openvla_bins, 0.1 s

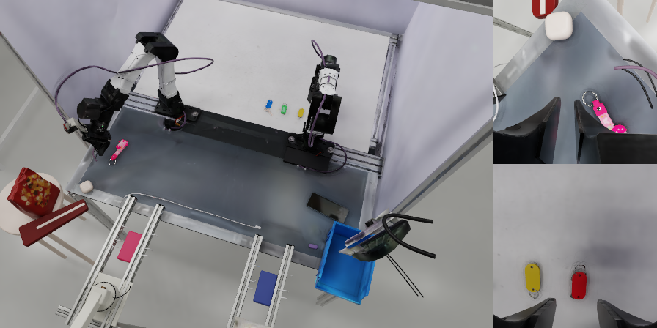R 311 -257 1547, 9 21 97, 96 24 -14, 43. L -576 -51 1406, -49 79 37, -48 -60 64, 15. Camera 1351, -1 -45 -89

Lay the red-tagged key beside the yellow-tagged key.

128 128 128 127 128 128 130 128 128 128 128 128 128 48
